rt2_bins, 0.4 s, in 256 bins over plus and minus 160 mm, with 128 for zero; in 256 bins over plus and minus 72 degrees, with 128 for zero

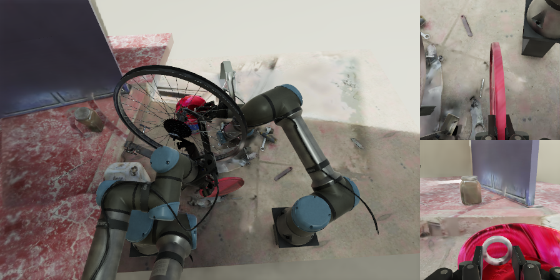R 634 89 188, 19 97 -15, 98 -19 -2, 34. L 133 30 385, 8 -47 -88, -99 -17 0, 10. Camera -198 44 1245, 52 -1 -85, -6 -100 -2

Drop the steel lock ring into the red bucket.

0 128 128 128 128 128 128 74 128 128 128 128 128 128 254
